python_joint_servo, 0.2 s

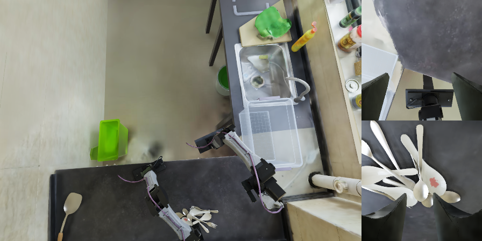R joints 17 116 100 -56 7 21, 414 -110 97, 33 -3 -94, -9 -100 0, 36. L joints 12 86 110 -86 5 9, 278 280 296, 47 0 -88, 3 -100 1, 87. Camera -5 -1 1348, -16 7 -99, 41 91 0
right.servo_j([0.297, 2.016, 1.746, -0.983, 0.129, 0.372])
right.gripper.move(0.036)
left.servo_j([0.204, 1.498, 1.921, -1.509, 0.094, 0.160])
left.gripper.move(0.087)

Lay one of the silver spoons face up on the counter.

right.servo_j([0.271, 2.134, 1.822, -1.059, 0.054, 0.364])
